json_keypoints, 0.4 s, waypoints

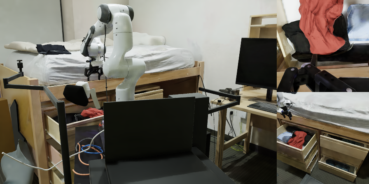R 551 143 -206, 13 6 -99, -35 94 1, 88. Camera -1263 260 133, 94 -25 -24, -26 -97 0
{"arm": {"points": [535.4, 136.3, -87.7, 570.0, 92.8, -206.9, 531.9, 194.1, -205.9]}}

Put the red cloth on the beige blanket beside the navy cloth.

{"arm": {"points": [575.0, 117.7, -279.3, 614.9, 78.3, -398.3, 563.4, 173.4, -398.0]}}
